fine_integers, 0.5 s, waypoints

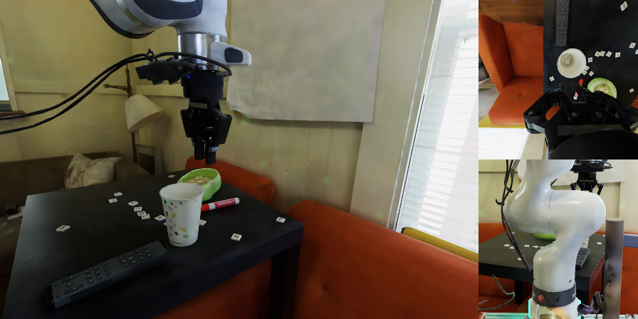R 478 -111 179, 4 0 -100, 21 98 1, 35. Camera 132 -439 301, 79 56 -26, 58 -81 4
47836,-11076,17901,3203,30875,130,3549

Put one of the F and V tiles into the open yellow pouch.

61810,-20284,6926,-1126,31467,24,3545
